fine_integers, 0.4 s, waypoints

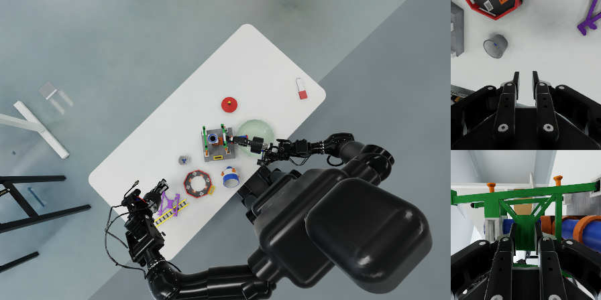R 389 -24 128, 83 55 -5, -3 -4 -100, 23. L 445 330 127, 34 -42 -84, 16 91 -39, 21. Camera 274 85 1173, 8 -6 -99, -69 -73 -1
38901,-2398,12823,-14855,7769,-7646,2315,44532,32982,12680,1116,26978,-5941,2051

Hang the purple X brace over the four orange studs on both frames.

38902,-2398,12826,-14869,7767,-7644,0,36511,35691,7951,9384,28767,-2439,2009
